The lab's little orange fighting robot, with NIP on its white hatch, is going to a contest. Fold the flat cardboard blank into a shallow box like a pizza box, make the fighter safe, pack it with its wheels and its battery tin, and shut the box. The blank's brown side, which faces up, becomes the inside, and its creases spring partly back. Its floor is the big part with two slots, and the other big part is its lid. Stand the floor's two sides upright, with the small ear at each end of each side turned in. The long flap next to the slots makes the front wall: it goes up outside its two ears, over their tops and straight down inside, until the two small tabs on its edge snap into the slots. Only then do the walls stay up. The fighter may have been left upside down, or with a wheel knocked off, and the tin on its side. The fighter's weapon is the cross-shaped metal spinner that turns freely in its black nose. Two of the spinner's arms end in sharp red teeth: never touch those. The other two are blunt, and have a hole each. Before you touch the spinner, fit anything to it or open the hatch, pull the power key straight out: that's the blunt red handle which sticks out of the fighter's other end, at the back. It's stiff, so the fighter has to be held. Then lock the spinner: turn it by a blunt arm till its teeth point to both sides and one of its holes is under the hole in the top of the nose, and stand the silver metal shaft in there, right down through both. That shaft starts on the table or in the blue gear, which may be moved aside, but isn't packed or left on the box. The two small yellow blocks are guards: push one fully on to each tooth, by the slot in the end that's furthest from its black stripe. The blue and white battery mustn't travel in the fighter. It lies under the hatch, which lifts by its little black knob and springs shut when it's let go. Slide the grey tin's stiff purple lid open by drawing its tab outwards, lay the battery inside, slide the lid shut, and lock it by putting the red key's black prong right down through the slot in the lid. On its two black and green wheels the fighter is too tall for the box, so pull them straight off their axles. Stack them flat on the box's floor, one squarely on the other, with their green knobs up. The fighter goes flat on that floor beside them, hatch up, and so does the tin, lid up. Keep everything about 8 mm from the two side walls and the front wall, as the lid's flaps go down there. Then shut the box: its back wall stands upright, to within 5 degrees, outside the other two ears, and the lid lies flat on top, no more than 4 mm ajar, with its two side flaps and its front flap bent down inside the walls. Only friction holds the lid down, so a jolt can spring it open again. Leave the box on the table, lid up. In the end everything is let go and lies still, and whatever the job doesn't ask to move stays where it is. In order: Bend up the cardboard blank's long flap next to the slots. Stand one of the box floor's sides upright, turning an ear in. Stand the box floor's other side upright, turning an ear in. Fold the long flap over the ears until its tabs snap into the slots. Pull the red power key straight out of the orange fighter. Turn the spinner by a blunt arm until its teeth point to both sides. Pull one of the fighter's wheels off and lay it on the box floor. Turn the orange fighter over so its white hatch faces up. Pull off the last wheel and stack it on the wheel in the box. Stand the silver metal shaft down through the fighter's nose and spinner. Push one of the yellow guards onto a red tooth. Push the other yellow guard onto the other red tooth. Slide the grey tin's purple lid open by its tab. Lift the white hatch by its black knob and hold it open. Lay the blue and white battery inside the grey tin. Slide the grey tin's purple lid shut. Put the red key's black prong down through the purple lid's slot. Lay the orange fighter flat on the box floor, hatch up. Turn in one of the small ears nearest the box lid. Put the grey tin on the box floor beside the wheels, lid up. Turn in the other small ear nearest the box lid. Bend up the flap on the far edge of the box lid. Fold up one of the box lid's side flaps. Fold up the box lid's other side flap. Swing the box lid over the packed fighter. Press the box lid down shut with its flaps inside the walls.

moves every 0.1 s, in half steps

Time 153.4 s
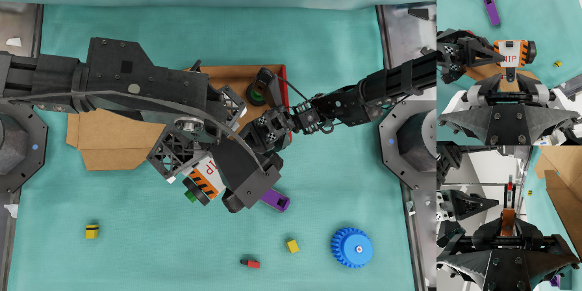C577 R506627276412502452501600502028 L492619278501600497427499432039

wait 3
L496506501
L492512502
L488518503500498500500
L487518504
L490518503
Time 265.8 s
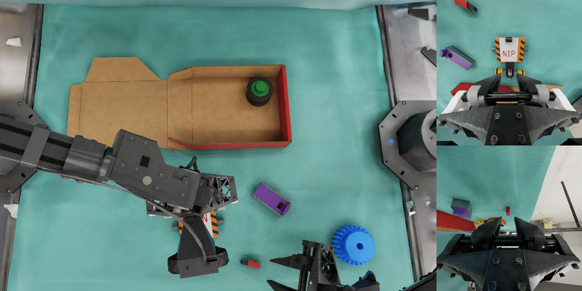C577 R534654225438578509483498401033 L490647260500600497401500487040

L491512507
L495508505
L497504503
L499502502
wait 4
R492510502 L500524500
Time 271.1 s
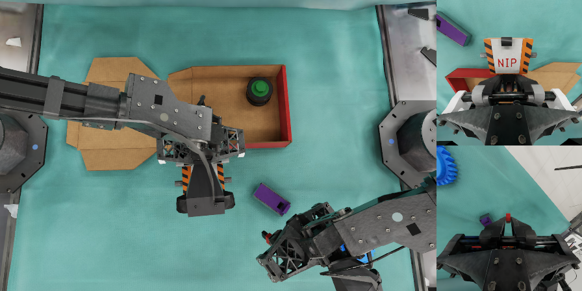C577 R535643239474595480421467448011 L494646284497600498400497493028

R519478536434566471490 L540490618499504496490
R518482534434566473490 L536494619499506496490
R516486535435568475490 L536492619499506496490
R515486537435572477490 L536492619501504498490
R515488537436574479490 L536490619501504498490
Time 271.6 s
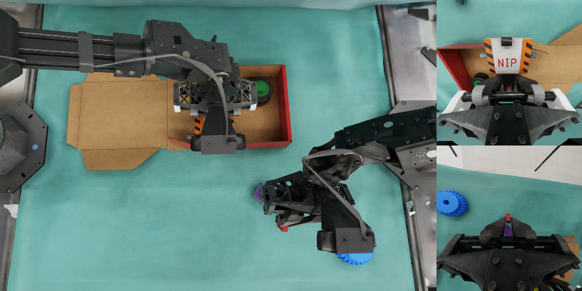C577 R539640247474582450404474508011 L500647307497600498400497498028

R513492538439576482490 L527490582
R511494540441578483490 L517486545
R510500537451568487490 L511486518
R507504531460558491490 L512486505
R505514517476536494490 L510484506
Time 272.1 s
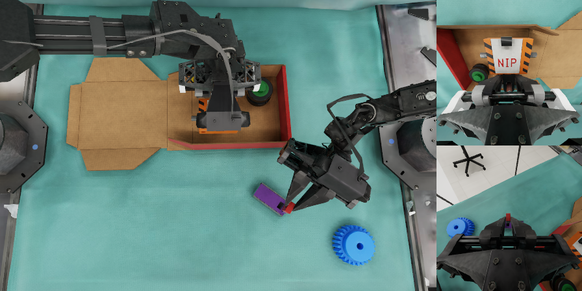C577 R542640253455566440417493555011 L501648315496600498400496498028

R500522508487518497490 L510486506
R501528504495508497490 L508488506
R501534502496504495490 L505492505
R503526503496504495490 L502496501
R503518503496504495490 L501496502
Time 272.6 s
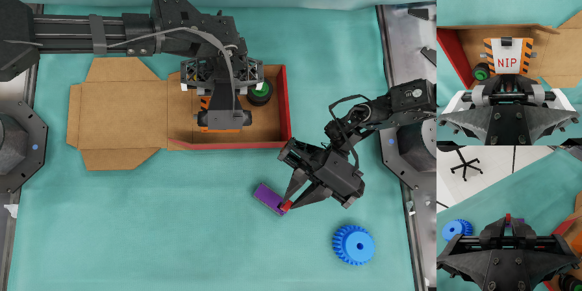C577 R542644254451564441421495561011 L502646315498600498400498499028

R502510501
R502508501
R502508501
R502508501
R502504501
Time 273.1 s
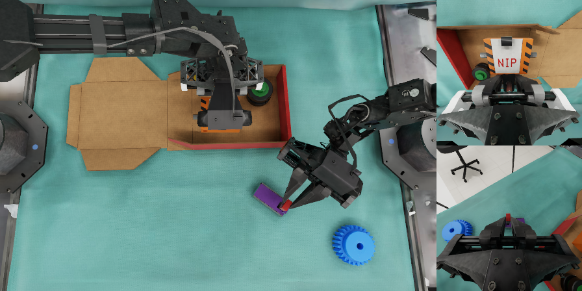C577 R541644254451564441421497562011 L502646315498600498400498499028

hold
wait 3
R500508500 L503520495499498498490
R498516501 L504542491499496498490
R500518500500498500490 L501560489
R500516500 L495570489499496504490
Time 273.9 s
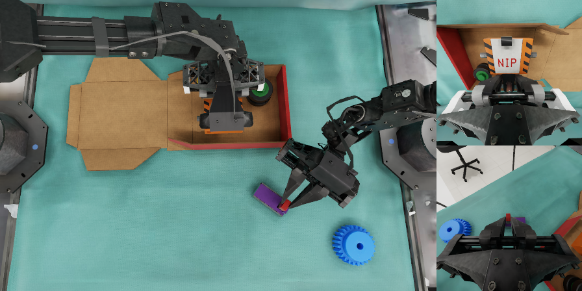C577 R542647254451564440421497561011 L504650315501600499400501498028

R500512500 L491566490498498507490
R500506500 L491558490498498507490
L491552490500500506490
L489546491
L488542489
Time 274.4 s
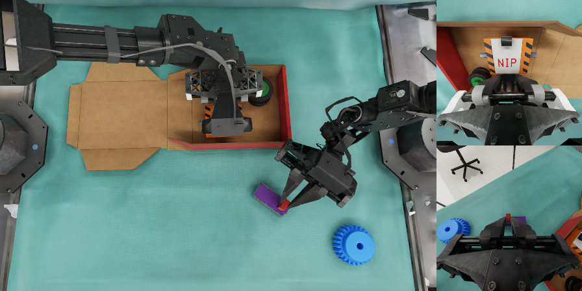C577 R541648255451564440421497561011 L504657315501600499400501497028

L489536491
L488536489
L487536491498498507490
L489536491
L487536491
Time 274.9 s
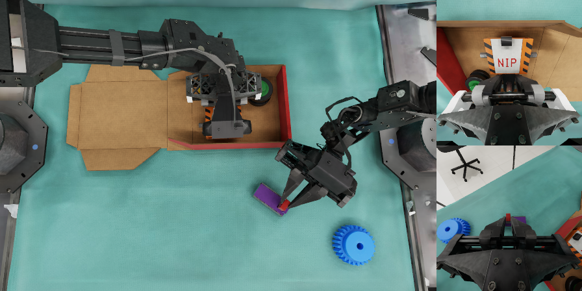C577 R542648255451564440421497561011 L504660315500600499400500497028

L489530491
L487526491
L487522491
L487522491
L487522491
L489522491
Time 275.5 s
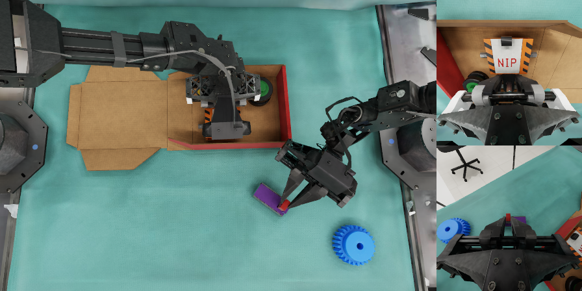C577 R542648255451564440421497561011 L504661315500600498400500497028

L492516492
L496510493
L497506497
hold
hold
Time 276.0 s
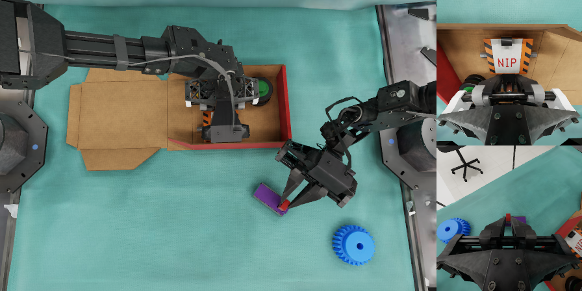C577 R542648255451564440421497561011 L503663314498600498400498496028

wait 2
R502504499
R502506499
R500512500
R502516499
R502514499
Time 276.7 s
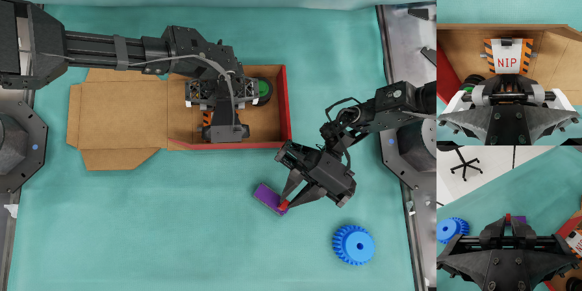C577 R541649255451563440421497561011 L503664314498600498400498496028

R502514499
R500516500
R502514499
R502516499
R502518499
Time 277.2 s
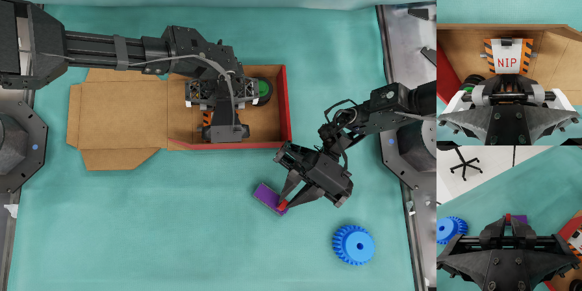C577 R541652255451563440421497561011 L503664314498600498400498496028

R502516499
R502514499
R502516499
R502514499
R500500500500500500490
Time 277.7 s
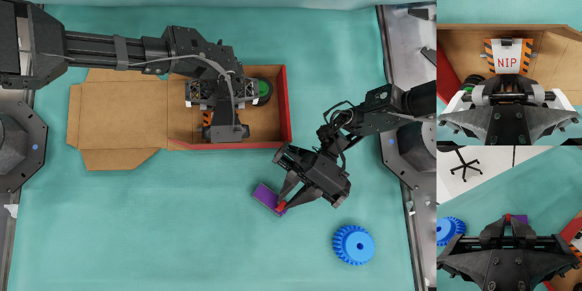C577 R541653254450562440421497561011 L503664314498600498400498496028

R500500500
hold
hold
R502502499500500500514 L501502502
R502502499500500500508 L500506500
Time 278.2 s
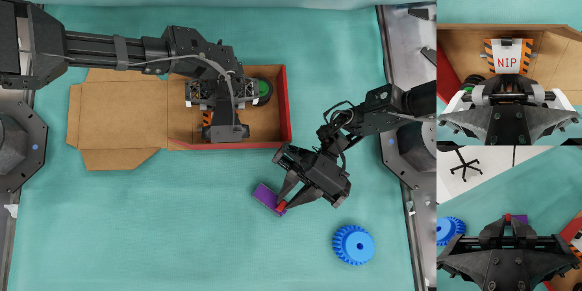C577 R541653254450562440421496561016 L503664314498600498400498496028

R501486502500500500511 L498504501
R503470503 L498504501
R504450507500500500515 L498504501500500500514
R503442512501500502513 L498504501500502500507
R499456513513476509510 L498504501500500500505
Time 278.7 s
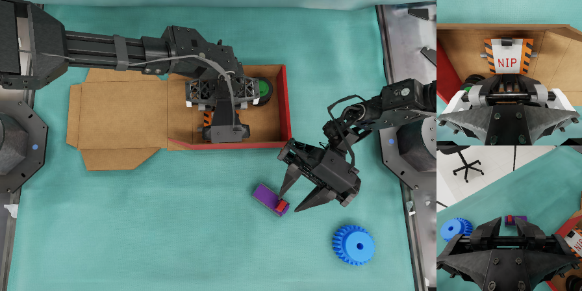C577 R543647255452563439421498561035 L503664314499600498400499496036

R493470510527452515500 L496504501
R485480506536434517505 L498476499
R482484503540426518500 L498450501
R482492503546422516505 L502416499
R484498502550420515500 L508392500
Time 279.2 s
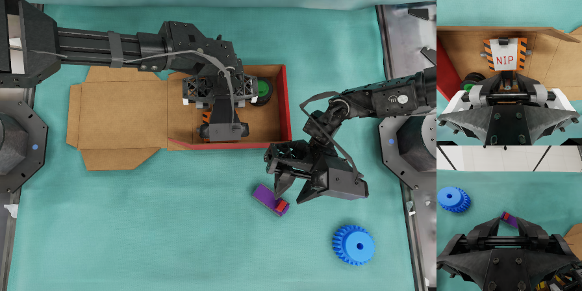C577 R542644258473575440404478517042 L502660313496600497400496496035

R483500499554418514500 L495390483507502494494
R482502501558418515500 L480398466513500494494
R480502502562418514505 L451430429522502496486
R480502502564418513505 L428458400529504498489
R480504502568420514506 L416476387533504499484
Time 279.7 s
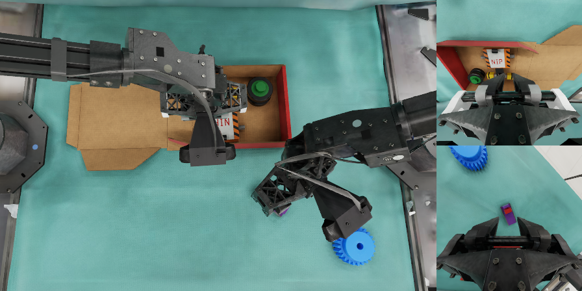C577 R539646260497597474421482441049 L492643301497599510400498494017

R478506502570420513500 L412480388534504501489
R481512499546448510500 L422488408529504500486
R483518499521476507500 L436494427525504501492
R484510502505496505500 L461506463517502501500
R487502499 L482512488508502500500
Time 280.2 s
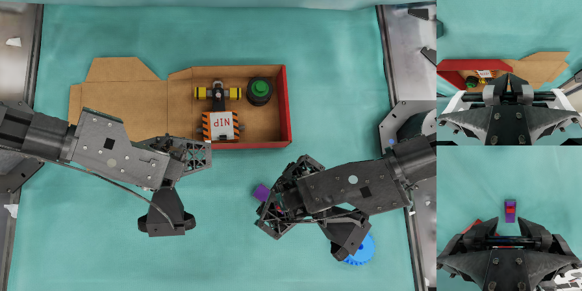C577 R537649260497600499442497419051 L479642282497596527400498496000

R489496499 L497508503
R491496498 L501502504
R489494499
R491494498
R491496498
